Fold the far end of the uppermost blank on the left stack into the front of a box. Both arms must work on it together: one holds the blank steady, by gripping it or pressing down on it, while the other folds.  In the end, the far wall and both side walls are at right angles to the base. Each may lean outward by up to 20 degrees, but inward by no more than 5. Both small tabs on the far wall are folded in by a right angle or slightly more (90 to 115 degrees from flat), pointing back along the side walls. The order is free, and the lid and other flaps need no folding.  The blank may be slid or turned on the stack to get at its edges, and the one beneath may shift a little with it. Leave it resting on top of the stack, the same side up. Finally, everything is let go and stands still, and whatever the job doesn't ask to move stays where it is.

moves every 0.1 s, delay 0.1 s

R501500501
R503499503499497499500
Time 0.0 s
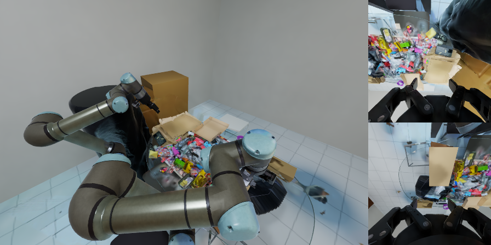C535 R578631338534588533431500573088 L451630470536587533430502572088

R506497506498493498500
R510494509497489496500
R514493513496486495500
R517492518495483493500
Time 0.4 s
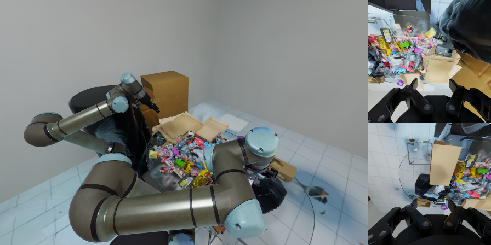C535 R580630340534588534425504566088 L451630470536587533430502572088

R520492523494479492500
R523492527494476491500
R525492533493474490500
R526493539493472489500
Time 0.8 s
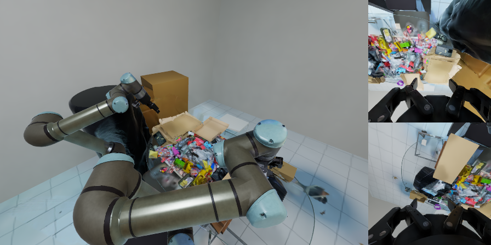C535 R588627349533587537411516543088 L451630470536587533430502572088

R526495545492469488500
R527497550492467487500
R526499557492465486500
R524502563492464484500
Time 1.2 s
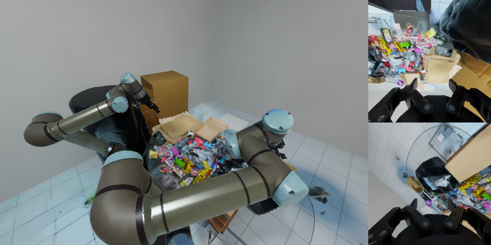C535 R598626368531585542406535498088 L451630470536587533430502572088

R521505570492463483500
R517509576492462482500
R513512582492461482500
R507516587493460481500
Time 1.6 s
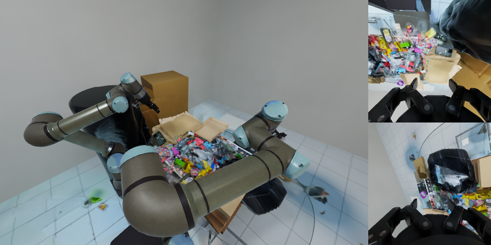C535 R604628392528584547424549458088 L451630470536587533430502572088

R500520592493459480500
R493525596494459479500
R485529598494459479500
R477533599495460479500
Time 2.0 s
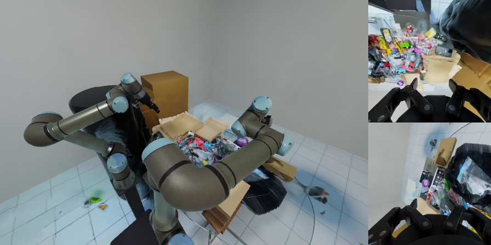C535 R604636425523581553470558424088 L451630470536587533430502572088

R469537599496460478500
R461540597497461478500
R454543594498462478500
R446545590498463479500
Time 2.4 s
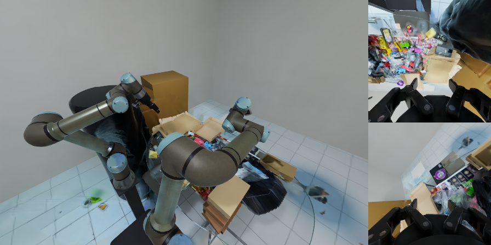C535 R592649461517579560526555420088 L451630470536587533430502572088

R440547586499464479500
R435548580500465479500
R432548573501467480500
R430549566501468481500
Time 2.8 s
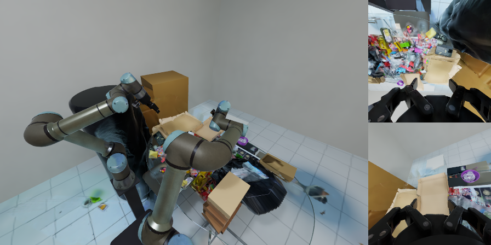C535 R567669495508575565576538447088 L451630470536587533430502572087

R429547559501471482500
R429546552502472483500
R431543544502475484500
R435541537503477485500
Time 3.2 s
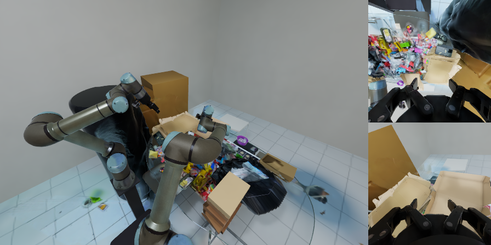C535 R545684513501573568594522475088 L451630470536587533430502572087

R440537531503480487500
R448533525503482489500
R455528520502485491500
R463523515502488492500
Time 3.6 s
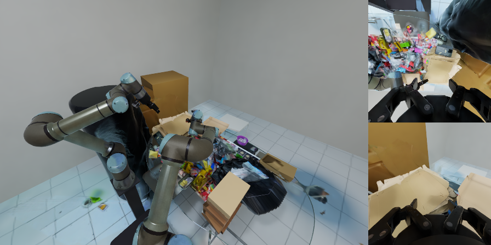C535 R522698525494571570600505503088 L451630470536587533430502572087

R472517510501492494500
R484510506501495497500
R493504503
R498501501
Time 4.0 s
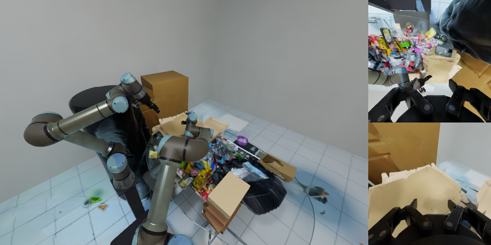C535 R514702528492571570599500511088 L451630470536587533430502572087

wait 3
L501499501
L505497504501502502500
L511494508502505504500
L517490513503509506500
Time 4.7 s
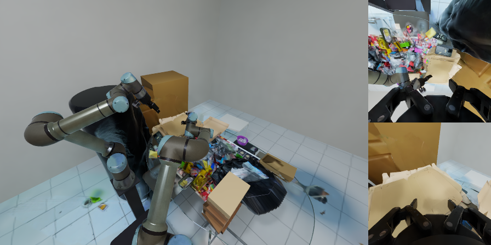C535 R514702528492570571599500511088 L452629470536587533431500573087

L523488518503511508500
L528487523503513510500
L534488527504515512500
L538490532504518513500
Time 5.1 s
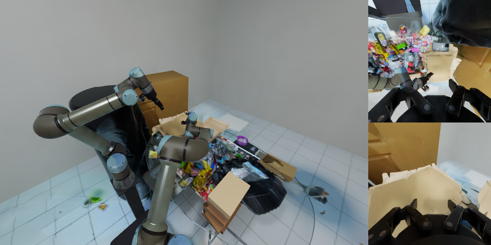C535 R514702528492570571599500511088 L462624478530590532445489583087

L543493537504520514500
L546497541504522514500
L550503545504523515500
L552509549503524516500
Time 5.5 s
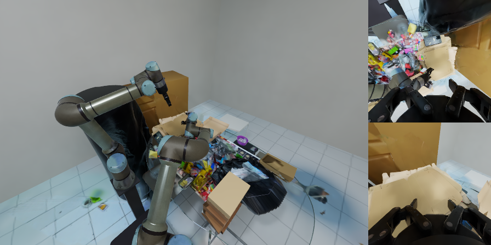C535 R514702528492570571599500511088 L479623492522593530472477593087

L553516552502525516500
L553523553501526516500
L551531555500527515500
L550537555499527515500
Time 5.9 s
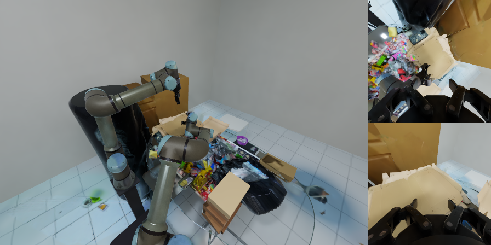C535 R514702528492570571599500511088 L496629509513595527504473596087

L546544555498527515500
L543549553498526514500
L537554552498525513500
L533557548497524512500
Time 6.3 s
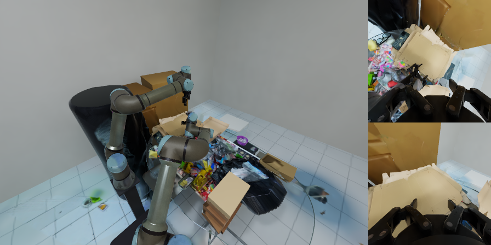C535 R514702528492570571599500511088 L515647531503598522545480587087

L528558544496523512500
L523557540496521511500
L518555535496519509500
L513551530496517507500
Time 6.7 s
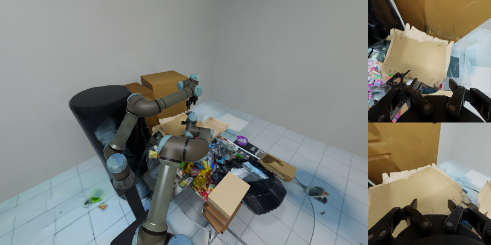C535 R514702528492570571599500511088 L523665544495598518567490574087

L510545525496515506500
L507538520497512505500
L505529514498509504500
L502518508498505502500
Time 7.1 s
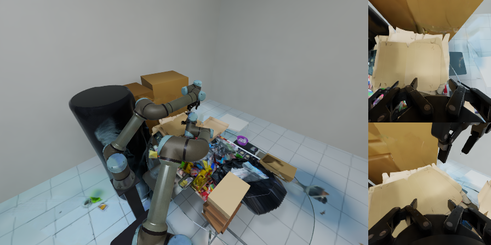C535 R514702528492570571599500511088 L527682553490598515580499560087

L501507504
L500502501
hold
hold
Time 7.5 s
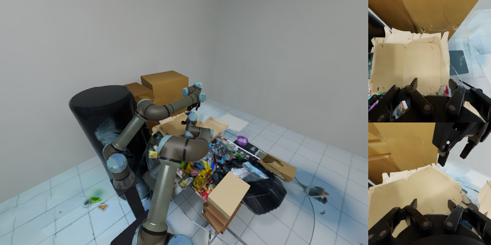C535 R514702528492570571599500511088 L527684554490599514581500558087

hold
hold
R500503503500500500488 L500507500498500499500
R499505505500500500488 L501513499496500498500
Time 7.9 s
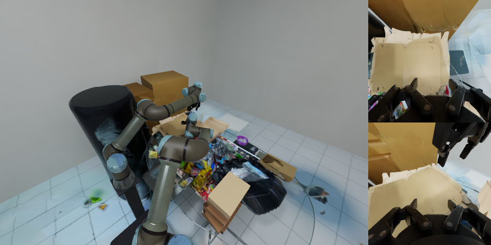C535 R514703528492570571599500511087 L527684554490599513581500558087

R499504506500500500488 L501515499496500498500
R498503505500500500487 L501515499496500498500
R499504506500501500487 L501516499495500498500
R499504506500501500487 L500515499495500498500
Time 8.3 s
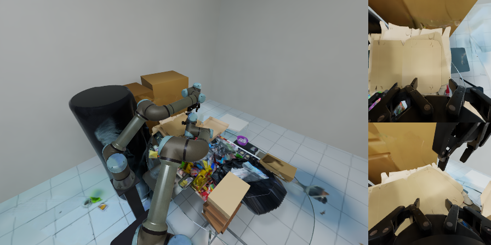C535 R514704530492570570599500511069 L527689554493599509581501558087

R499504506500500500487 L501514499495500498500
R499504506500500499487 L501514499495500497500
R498504505500500499488 L501514499495500498500
R498504506500500500486 L501514499495500498500
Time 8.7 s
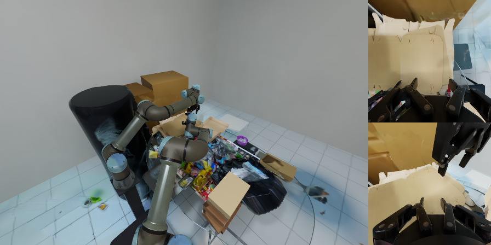C535 R513706532493571571599500510051 L528694553496600502581502558087

R499504506500500500487 L501516499495500498500
R499504506500500500488 L501514499496500497500
R499504505500500500487 L501514499496500497500
R498504506500500500487 L500516498495500498500
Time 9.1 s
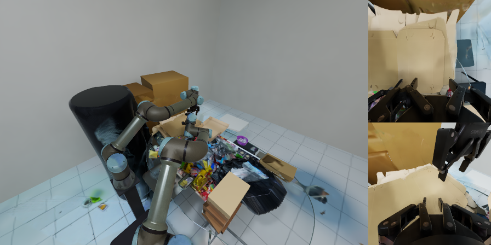C535 R513708534493571570599500510037 L528699553499600496581503558087

R498504506500500500488 L501513499495500498500
R498505506500500500484 L501514499495500498500
R499506507500500500485 L501514499495500497500
R499505507500500500485 L500514499496500497500
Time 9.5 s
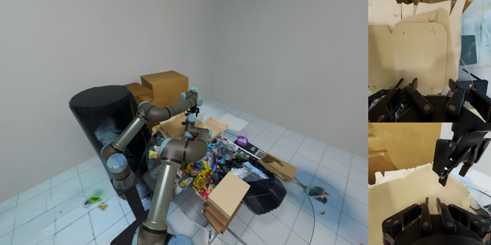C535 R513710536493571570599500510012 L528704552503599489581504558087

R498506506500500500488 L501513499496500498500
R499508504500500500491 L501514499496500498500
R499509504500500500491 L501513500495500498500
R500508503 L501512500497500498500
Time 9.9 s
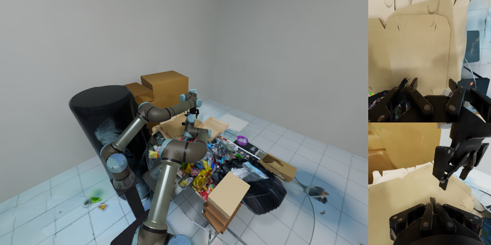C535 R512713537493571570599500511001 L529708552505599485582505558087

R500506502 L501512500
R500506500 L502510500499500499500
R500505500 L501508501
R499504500 L501508501
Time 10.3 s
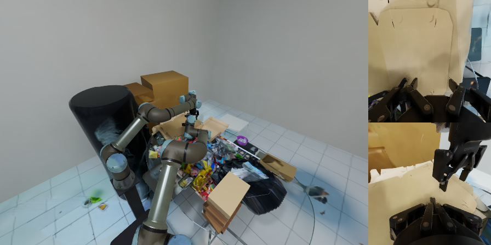C535 R512716538493571570599500511000 L529712552507598482582505558087

R500503500 L501507501
R500502500 L502507501
L502507501
R500502500 L502506501
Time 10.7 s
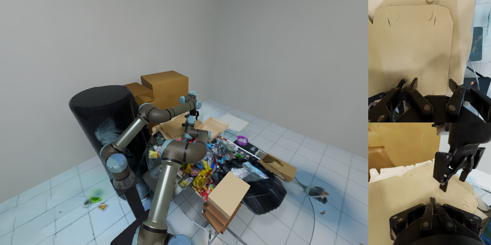C535 R512717538493571571599500511000 L529714552507598482582505558087

R500502500 L502505501
R500503500 L502505500
R500503500 L501504500
R500503500 L501504500
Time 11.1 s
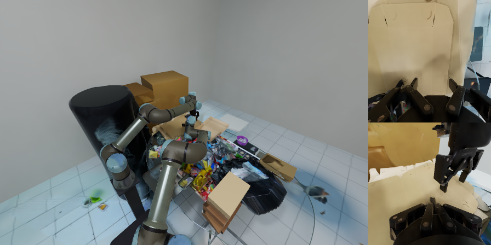C535 R512717538493570571599500511000 L530715553507598482582505558087

R500504500 L501504499
R500504500 L501504500
R500505500 L501504499
R500506499 L501503500
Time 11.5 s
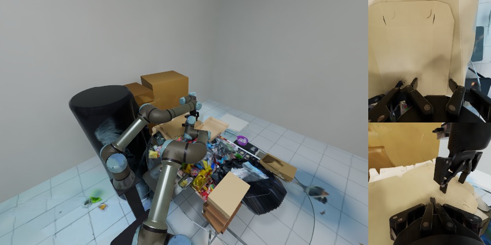C535 R512717538493570571599500511000 L530717553507598482582505558087

R500506499 L501503499
R500506499 L501503499
R500506499 L500504499
R500506499 L501503499
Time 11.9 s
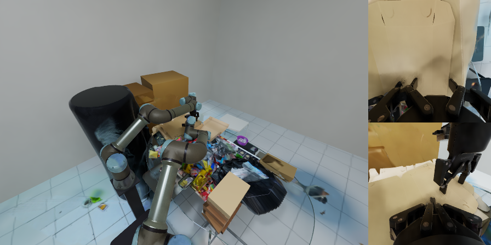C535 R512717538493570571599500511000 L530718553507598482582505558087

R500506498 L501503499
R500506498 L501502500
R500506498 L501503500
R500506498 L501503500
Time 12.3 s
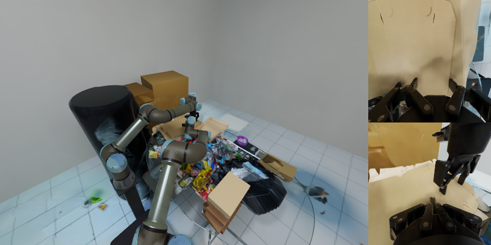C535 R512717538493570571599499511000 L530718553507598482582505558087

R499506498 L501503499
R499506498 L500502499
R500506498
R500506498
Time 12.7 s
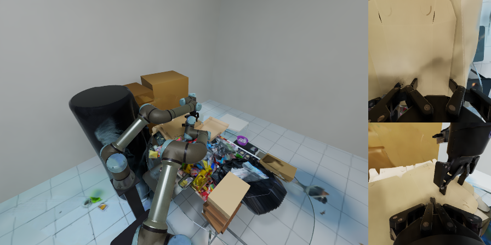C535 R512717538493570571599499511000 L530719553507598482582505558087

R500506498
R500506498
R499506498
R499506498
R500506498
R500506498
R500506498
R500506498
R500506498
R499506498 L500501500
R500506498 L500502500
R500506498 L500503500
R500506498 L500503500
R500506498 L500503500
R499506498 L500503500
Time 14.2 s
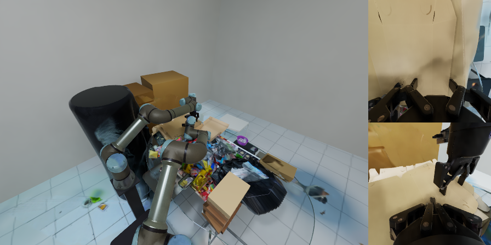C535 R512717538493570571599499511000 L530719553507598482582504558088

R499506498 L500502500
R500506498 L500502500
R500506498 L500503500
R500506498 L500503500
R500506498 L500503500
R499506498 L500502500
R500506498 L500502500
R500506498 L500503500
R500506498 L500503500
R500506498 L500503500
R500506498 L499502498
R499506498 L498501496
R499506498 L498501494
R500506498 L498501494
R500506498 L498501496
R501506498 L498501498
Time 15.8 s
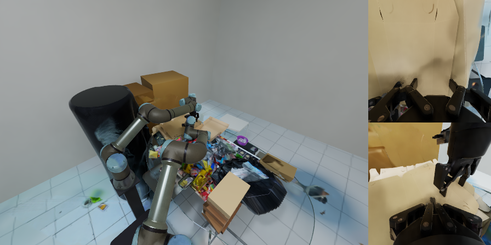C535 R512717538492570571599500511000 L530719551507598483582504558088

R501506498 L498501499
R501506498 L498500499
R501506498 L498499499
R501506498 L498497499
R501506498 L497495498
R502506498 L497494498
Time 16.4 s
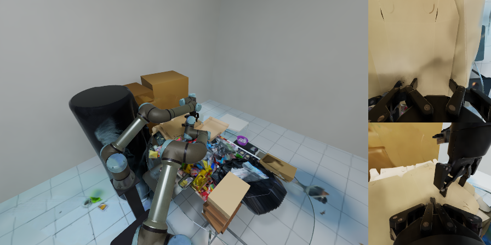C535 R512717538492570571599500511000 L530718551507598482582504558088

R502506498 L497493498
R502506498 L496493498
R502506498 L495491497
R502506498 L494491497
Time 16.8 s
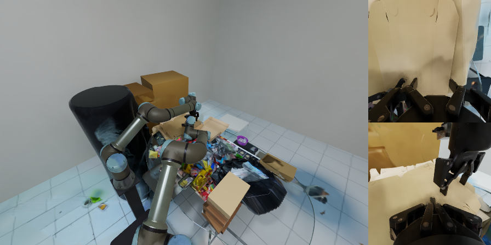C535 R512717538492570571599500511000 L529715551507598482582504558088

R502506498 L494492497
R502506498 L493492496
R502506498 L494495497
R502506498 L496498499
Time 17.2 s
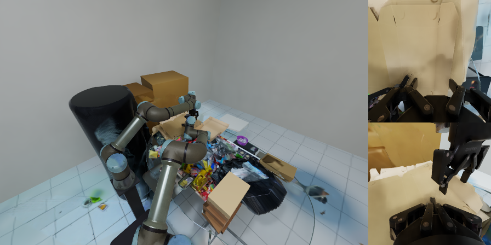C535 R512717538492570571599500511000 L528711549507598482582504558088

R502506498 L498502501
R502506498 L498502501
R502506498 L498503501
R502506498 L498503501
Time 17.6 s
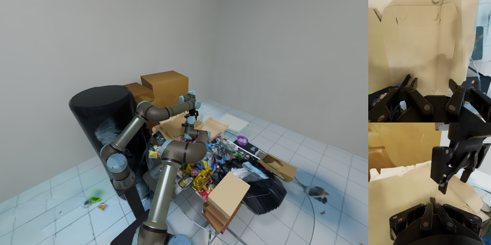C535 R512717538492570571599500511000 L528711549507598482582504557088

R502506498 L498502501
R502506498 L498502501
R502506498 L498502501
R502506498 L498502501
R502506498 L498502501
R502506498 L498502501
R502506498 L498502501
R502506498 L501501502499501500500
R502506498 L503500503499502500500
R502506498 L504502504
R502506498 L505503503500502500500
R502506498 L503508501
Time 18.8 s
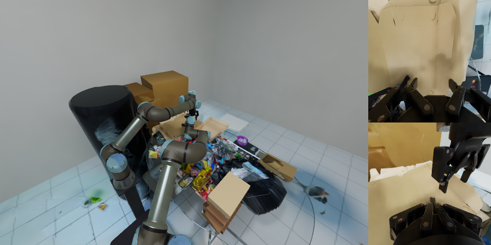C535 R512717538492570571599500511000 L528712550507598481583505556087

R502506498 L502510500
R502506498 L498507497
R502506498 L496500496
R502506498 L494494495
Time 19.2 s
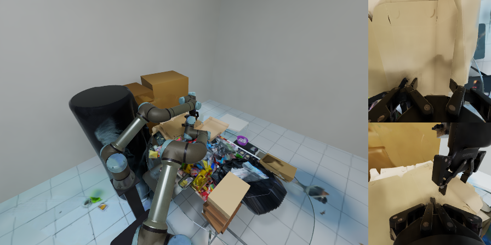C535 R512717538492570571599500511000 L528715549506598481583506555087

R502506498 L495491496
R502506498 L494491496
R502506498 L493491496
R502506498 L494492497501500501500
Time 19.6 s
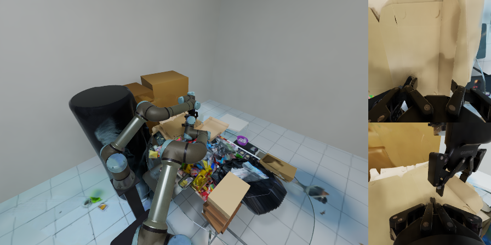C535 R512717538492570571599500511000 L525713548506598481583506555087

R502506498 L496492499
R502506498 L500494503503500503484
R502506498 L505494506504500505484
R502506498 L507496509505500507472
